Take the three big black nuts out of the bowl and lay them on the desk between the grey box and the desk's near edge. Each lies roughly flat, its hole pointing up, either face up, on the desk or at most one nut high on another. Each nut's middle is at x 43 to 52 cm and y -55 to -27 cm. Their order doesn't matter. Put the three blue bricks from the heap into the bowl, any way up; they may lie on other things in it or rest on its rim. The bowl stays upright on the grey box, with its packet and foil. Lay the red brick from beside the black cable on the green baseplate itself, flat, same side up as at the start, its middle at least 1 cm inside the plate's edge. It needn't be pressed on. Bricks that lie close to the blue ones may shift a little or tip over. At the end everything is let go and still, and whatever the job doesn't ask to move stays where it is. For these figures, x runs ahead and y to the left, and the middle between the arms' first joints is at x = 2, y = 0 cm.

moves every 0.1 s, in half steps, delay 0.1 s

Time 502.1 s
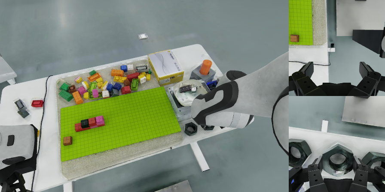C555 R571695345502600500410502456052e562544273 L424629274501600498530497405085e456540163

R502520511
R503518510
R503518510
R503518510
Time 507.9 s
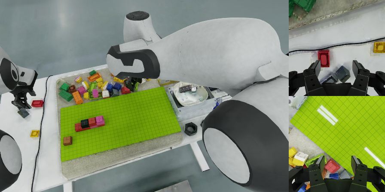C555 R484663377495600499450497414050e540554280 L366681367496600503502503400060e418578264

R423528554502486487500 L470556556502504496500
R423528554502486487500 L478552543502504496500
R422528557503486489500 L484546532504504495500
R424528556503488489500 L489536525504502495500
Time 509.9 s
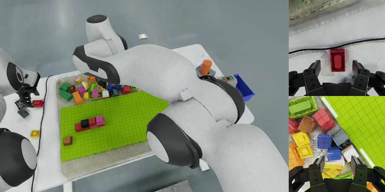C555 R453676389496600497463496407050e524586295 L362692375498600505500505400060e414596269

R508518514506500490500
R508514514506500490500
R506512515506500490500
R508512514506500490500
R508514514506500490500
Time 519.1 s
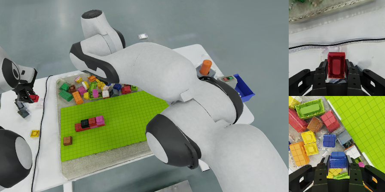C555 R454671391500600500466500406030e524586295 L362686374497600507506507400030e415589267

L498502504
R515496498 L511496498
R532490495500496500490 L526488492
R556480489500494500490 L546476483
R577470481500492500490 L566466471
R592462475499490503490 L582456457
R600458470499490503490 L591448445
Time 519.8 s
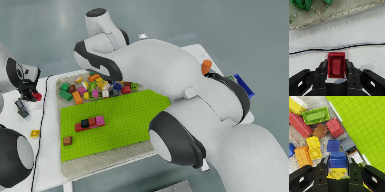C555 R461669392501600500470500405030e527580294 L368684375497600508505508400030e418585267

R602458464499488503490 L593448437
R602462460499488503490 L594454432
R597466456499486503490 L593462430
R597470456499484503490 L593468430
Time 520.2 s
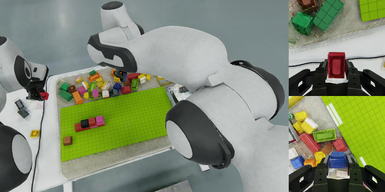C555 R474663390501600499475500403030e533569291 L378679372497600508505508400030e423575264

R595474457501484502490 L593476430
R595476457502484503490 L594480432
R593478458502484503490 L594484432
R595480457502482503490 L593486433
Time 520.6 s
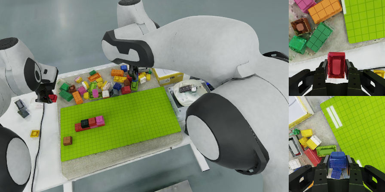C555 R488659388502600499483499401030e540560286 L391676367497600507505508400030e429566260

R595484457502482503490 L588490436
R595486457502482503490 L581492437
R595490457502482503490 L571500443
R593492458502482503490 L563508445
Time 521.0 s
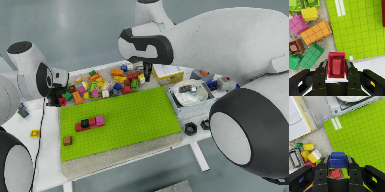C555 R504656385501600498493499400030e547553281 L404677362497600507505507400030e434560256

R593494458504482502490 L549518453
R593498458504482502490 L540526456
R593500458504482502490 L527528463
R592500459503482501490 L519530468
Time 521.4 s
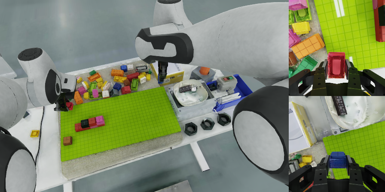C555 R519655382501600498502498400030e553548277 L410681358497600507505507400030e436559255

R592500459503484501490 L511526475
R590500460504484502490 L508526482
R590500460504484502490 L507522484
R590500460504484502490 L506522487
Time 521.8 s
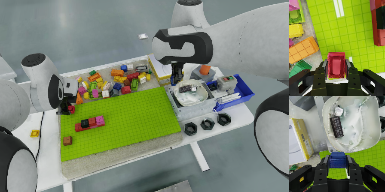C555 R533655379501600498509498400030e557545273 L411684357497600507505507400030e436559256

R590500460504484502490 L506516487
R586500462504486502490 L507512489
R580508463504486502490 L507506489
R574516464503488501490 L507504489
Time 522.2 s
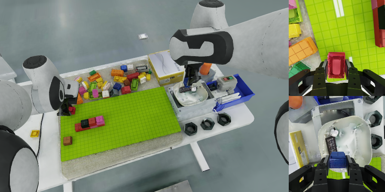C555 R546655377500600498516498401030e561543271 L411685357497600507505507400030e436560256

R557530467503490501490 L507504489
R543542471504490500490 L507504489
R522536474505492501490 L507504489
R509540479503494501490 L506502490
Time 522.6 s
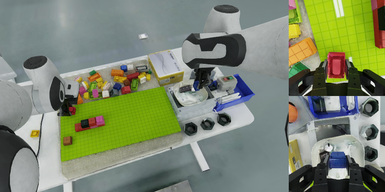C555 R556659374501600498520498402030e563542269 L411686357497600507505507400030e436560256

R502540483 L502500492
R499536487 L500498493
R499538491 L500498493
R499538491 L500496493
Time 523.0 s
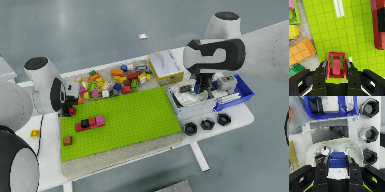C555 R557662373501600498521498402030e563542270 L411686356497600507506507400030e436560256

R498538492 L500496493
R498530492 L501498495
R498530492 L500498496
R498528492
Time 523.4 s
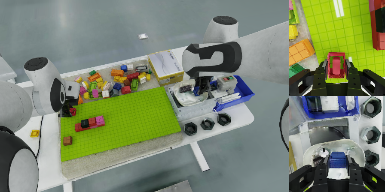C555 R557666373501600498521498402030e563543272 L412686355497600507506507400030e436559256

R498528492
R498526492
R498526492
R498522492
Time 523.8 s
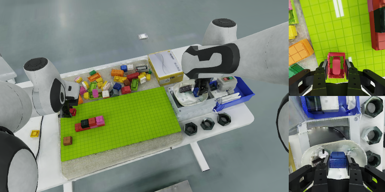C555 R557668373501600498521498402030e563544273 L412686355497600506506507400030e436559256

R498518492
R498514492
R498512492
R498510492
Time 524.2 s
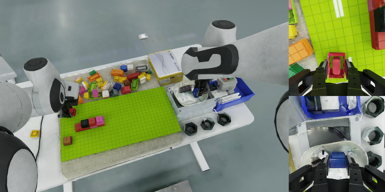C555 R557669373501600499522498402030e563544273 L412686355497600507506507400030e436559256

R498508492
R497502495
R496498498
R497496499
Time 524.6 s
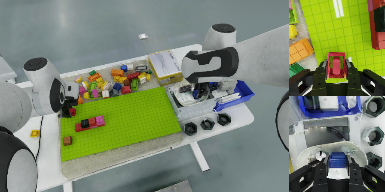C555 R557671372500600499522499402029e563544273 L412686355497600507506507400030e436559256

R497494499
R500494500
R500494500
R502494499
R502496499
hold
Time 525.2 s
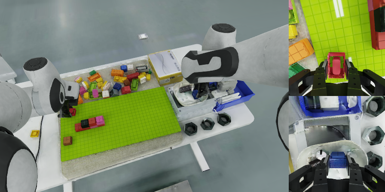C555 R556671372500600499522499403029e563544273 L412686355497600507506507400030e436559256

hold
hold
hold
R501500497500500500514 L501500502500500500520
R501500497500500500511 L501500502500500500520
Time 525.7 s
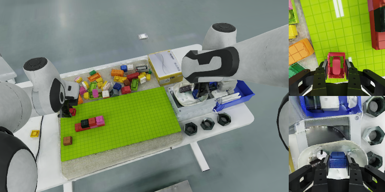C555 R557670372500600499522499402029e563544273 L412686355497600507506507400030e436559256

R501500497500500500511 L501500502500500500520
R501500497500500500506 L499500503500500500513
hold
hold
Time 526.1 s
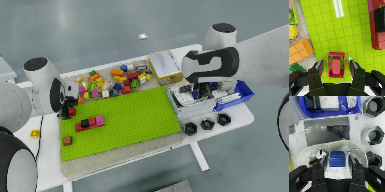C555 R557670372500600499522499402040e563543272 L412686356497600507506507400050e436559256

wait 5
R498488501 L500490500
R498474501 L500478500
R486458504 L499458498
R471444505 L500438496
R446448510498502501500 L491420484
R422458517497508499500 L483410475
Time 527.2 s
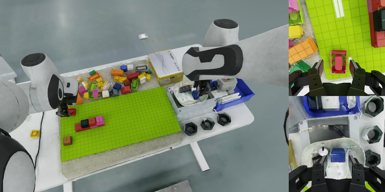C555 R555665372500600501523501403040e563542270 L412681356497600507506507400050e436557254

R406476524497512499500 L470414460
R398492527497516499500 L461424449
R400502530497518499500 L460440438
R402512534497520499500 L462454434
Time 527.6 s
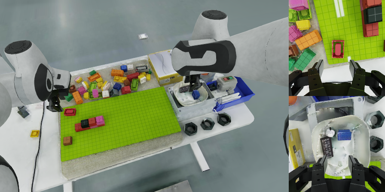C555 R543659374499600502519502402040e561542269 L407668354497600507507507401050e436552248

R404516537496522498500 L471464438
R405518539496522498500 L477470444
R404518542496524498500 L489480458
R404518542496524498500 L498490469
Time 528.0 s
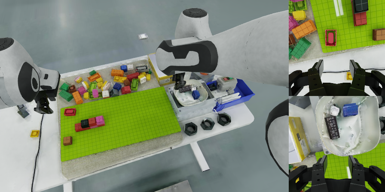C555 R527660377498600502508502400040e556544272 L401661348497600507507507401050e435547242

R404520542496524498500 L504498475
R403522540496524498500 L504502479
R403524540496526498500 L505504481
R403524540496526498500 L504500484
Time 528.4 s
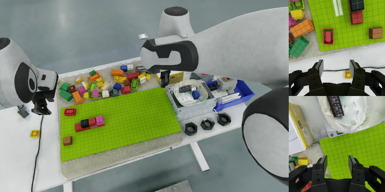C555 R514661380497600502497502400040e552548277 L401661346497600506507506400050e435546240

R403526540498526497500 L503498489
R401528541498526497500 L500496496
R401530541498526497500
R403532540498526497500 L500500504
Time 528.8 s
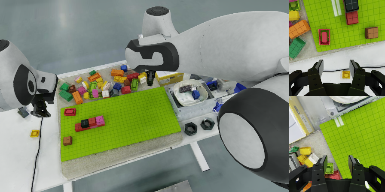C555 R500663384497600502485502401040e546553282 L401661344497600506506506400050e435546239

R404532542498526497500 L501502506
R404532542498526497500 L503504505
R404532542498524497500 L502504503
R402532543500524496500 L500502504
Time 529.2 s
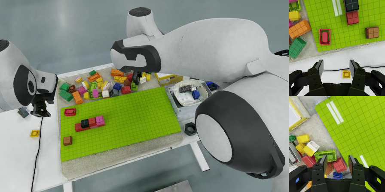C555 R487665387496600502474501403040e540560286 L402660344497600507505507400050e436545239

R401534541500524496500 L499502503
R401534541500524496500 L499502503
R403534540500522496500 L500502504
R404534542500520496500 L500502504
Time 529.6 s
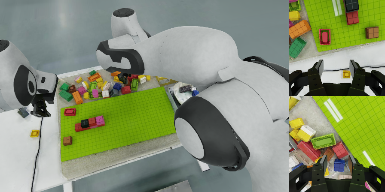C555 R473668390496600502464500407040e534569290 L402661344497600507505507400050e436545239

R412538539500518496500 L500502504
R422542536500516496500 L500502504
R441538530501514495500 L500502504
R454540524501512495500 L500502504
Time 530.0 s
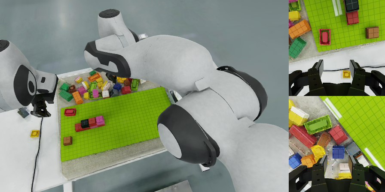C555 R464671393496600502459500409040e528578294 L402661344497600507505507400050e436545239

R463540519501510495500 L500502504
R470536515500508496500 L500502504
R475528512500508496500 L500502504
R481528511502506496500 L500502504
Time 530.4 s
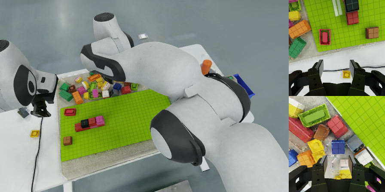C555 R459676396496600502456500410040e526585296 L402661344497600507506507400050e436545239

R483528507502506496500 L500502504
R487530505501504495500 L500502504
R485528506502504496500 L500502504
R485530506502504496500 L500500504
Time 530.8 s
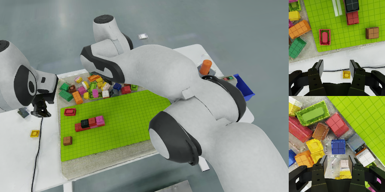C555 R459678396497600501456500410040e525588297 L402661344497600507506507400050e436545239

R485530506502504496500
R485526506502504496500
R486520508502504496500
R486516508503504498500
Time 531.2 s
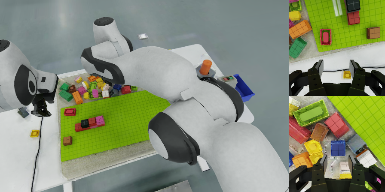C555 R459680396497600501456499410040e525589297 L402661345497600507506507400050e436546240

R486514508503504498500
R487512505503504498500
R487512505502504496500
R487512505502504496500
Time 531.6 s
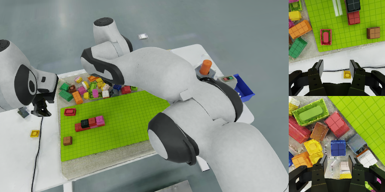C555 R458681396497600501455500411040e524590297 L402661345497600507506507400050e436546240

R490510503
R495506503
hold
R505496501
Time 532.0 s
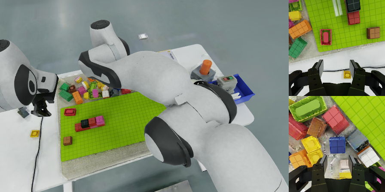C555 R456683397498600503454502411040e523593297 L402661345497600507506507400050e436546240

R507494500
R505496497
R502498496
R502498496
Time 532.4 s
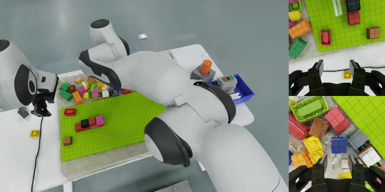C555 R457682397499600503454502411040e523594297 L402661345497600507506507400050e436546240

R502498496
R502498496
R502498496
R502498496
R504502495
R503506494
R505510493
R503512494
R503512494
R502510496
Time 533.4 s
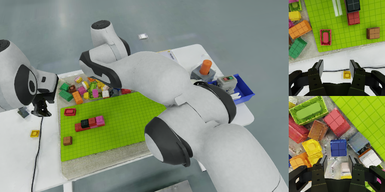C555 R458684396500600501454501411040e523594297 L402661345497600507506507400050e436546240

R501510497
R502508499
R502508499
R502508499
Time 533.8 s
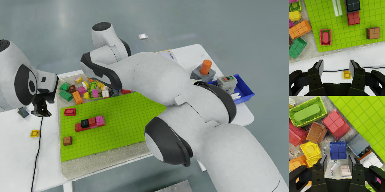C555 R458685396500600501454501411040e523594297 L402661345497600507506507400050e436546240

R501508497
R499506498
R499506498
R499504498
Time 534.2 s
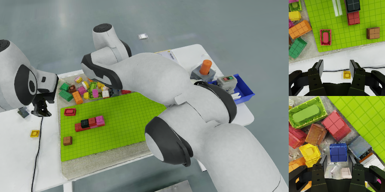C555 R459687396500600501454501411040e523594297 L402661345497600507506507400050e436546240

hold
hold
hold
hold
